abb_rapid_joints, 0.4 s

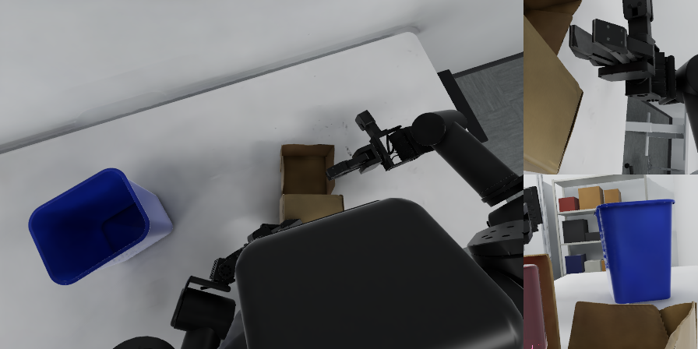R joints -3 -50 19 -88 -77 78 58, 258 -187 152, -10 99 -10, -6 -10 -99, 25. L joints 44 22 -23 -133 -15 5 -43, 155 -44 167, 25 -92 -31, -97 -26 -1, 0. Camera 154 46 859, 21 -6 -97, -28 -96 0
T_ROB_R: MoveAbsJ [-2.6,-50.0,19.1,-87.7,-77.2,77.7,58.0], vmax, fine, tool0;
T_ROB_R: g_MoveTo 24.6;
T_ROB_L: MoveAbsJ [44.5,22.1,-23.2,-132.6,-15.4,5.3,-42.5], vmax, fine, tool0;
T_ROB_L: g_MoveTo 0.0;

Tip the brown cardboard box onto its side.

T_ROB_R: MoveAbsJ [-26.8,-49.7,54.1,-82.2,-49.0,67.0,95.2], vmax, fine, tool0;
T_ROB_R: g_MoveTo 25.5;
T_ROB_L: MoveAbsJ [44.5,22.1,-23.1,-132.5,-15.5,5.9,-42.7], vmax, fine, tool0;
